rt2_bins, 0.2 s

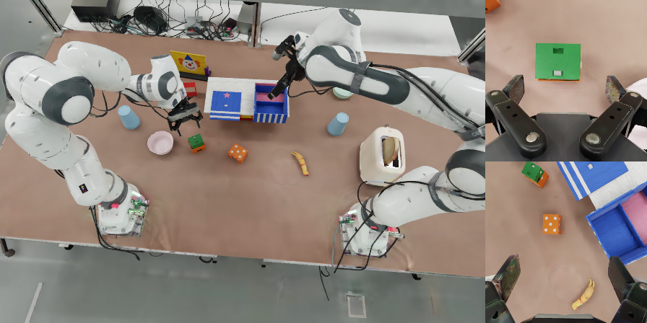R 347 -86 392, -1 43 -90, 87 -44 -22, 85. L 307 266 113, -36 -22 -91, -53 85 0, 85. Camera -292 -4 1190, 40 2 -92, 8 -100 2

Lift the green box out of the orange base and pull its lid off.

0 128 128 128 128 128 128 1 128 128 128 128 128 128 0
